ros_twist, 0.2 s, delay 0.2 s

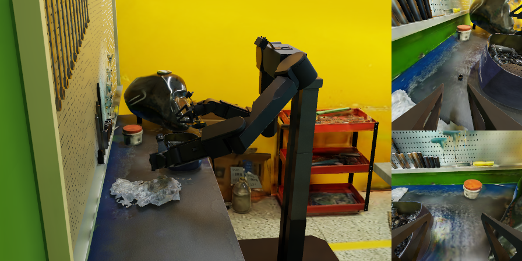R 443 -215 160, 94 3 -35, 2 -100 -3, 99. L 560 114 83, 37 -85 -37, -92 -39 -1, 44. Camera 552 1791 824, -9 -94 -34, -100 10 0

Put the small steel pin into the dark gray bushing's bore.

right_twist: {linear: {x: 0.000, y: 0.000, z: 0.000}, angular: {x: 0.00, y: 0.00, z: 0.00}}
right_gripper: {position: 0.099}
left_twist: {linear: {x: -0.001, y: -0.002, z: 0.000}, angular: {x: 0.00, y: 0.00, z: 0.00}}
left_gripper: {position: 0.045}
